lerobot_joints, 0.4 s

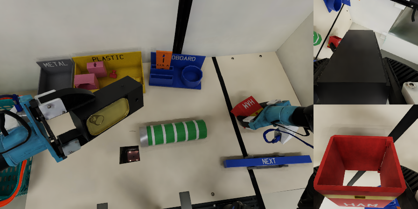R joints -42 98 -58 37 48 91, 329 -434 58, 44 19 -88, -40 92 0, 76. L joints -4 65 -55 -76 60 -22, 279 73 338, 46 -86 -24, 40 -4 92, 67. Camera 114 -36 706, 41 -7 -91, -13 -99 2
{"right_j1.pos": -42.2, "right_j2.pos": 97.7, "right_j3.pos": -58.1, "right_j4.pos": 37.1, "right_j5.pos": 47.8, "right_j6.pos": 90.6, "right_grip.pos": 83, "left_j1.pos": -3.8, "left_j2.pos": 64.6, "left_j3.pos": -55.2, "left_j4.pos": -76.4, "left_j5.pos": 59.7, "left_j6.pos": -22.1, "left_grip.pos": 72}

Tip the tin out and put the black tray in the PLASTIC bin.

{"right_j1.pos": -42.4, "right_j2.pos": 100.9, "right_j3.pos": -55.1, "right_j4.pos": 41.5, "right_j5.pos": 42.8, "right_j6.pos": 84.8, "right_grip.pos": 39, "left_j1.pos": -3.8, "left_j2.pos": 64.6, "left_j3.pos": -55.2, "left_j4.pos": -76.4, "left_j5.pos": 59.7, "left_j6.pos": -22.1, "left_grip.pos": 28}
